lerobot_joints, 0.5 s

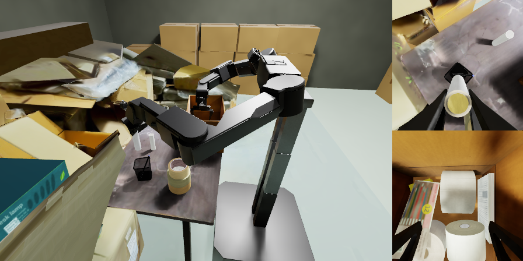R joints -54 52 76 -105 -57 42 53, 326 -154 162, -3 42 -91, 100 9 0, 91. L joints 77 -38 -79 78 80 5 -66, 587 189 289, 35 -24 -91, -55 -83 0, 28. Camera 216 869 793, 11 -82 -56, -99 -14 0
{"right_j1.pos": -53.6, "right_j2.pos": 52.1, "right_j3.pos": 76.1, "right_j4.pos": -105.4, "right_j5.pos": -56.8, "right_j6.pos": 41.7, "right_j7.pos": 53.4, "right_grip.pos": 91, "left_j1.pos": 77.1, "left_j2.pos": -38.4, "left_j3.pos": -78.8, "left_j4.pos": 78.3, "left_j5.pos": 79.7, "left_j6.pos": 5.4, "left_j7.pos": -66.0, "left_grip.pos": 28}

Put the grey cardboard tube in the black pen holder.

{"right_j1.pos": -53.6, "right_j2.pos": 52.1, "right_j3.pos": 76.1, "right_j4.pos": -105.4, "right_j5.pos": -56.8, "right_j6.pos": 41.7, "right_j7.pos": 53.4, "right_grip.pos": 92, "left_j1.pos": 75.9, "left_j2.pos": -37.0, "left_j3.pos": -79.9, "left_j4.pos": 76.3, "left_j5.pos": 78.6, "left_j6.pos": 4.5, "left_j7.pos": -64.9, "left_grip.pos": 17}
